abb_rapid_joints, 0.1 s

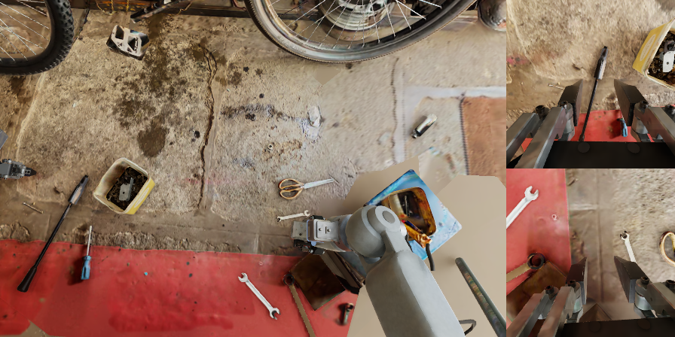R joints -43 38 -15 77 -7 -5 -61, 380 -294 97, 1 36 -93, 100 -3 0, 32. L joints -30 -32 100 -83 -120 41 -16, 494 366 224, 14 -6 -99, -11 -99 5, 36. Camera 322 -163 1028, 25 -1 -97, 4 -100 2
T_ROB_R: MoveAbsJ [-43.0,37.7,-14.7,77.3,-7.3,-5.4,-60.9], vmax, fine, tool0;
T_ROB_R: g_MoveTo 32.4;
T_ROB_L: MoveAbsJ [-30.2,-32.0,100.0,-83.5,-119.9,40.7,-15.6], vmax, fine, tool0;
T_ROB_L: g_MoveTo 35.8;

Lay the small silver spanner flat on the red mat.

T_ROB_R: MoveAbsJ [-35.6,42.2,-17.8,69.7,-12.7,-1.1,-65.0], vmax, fine, tool0;
T_ROB_R: g_MoveTo 31.7;
T_ROB_L: g_MoveTo 35.7;
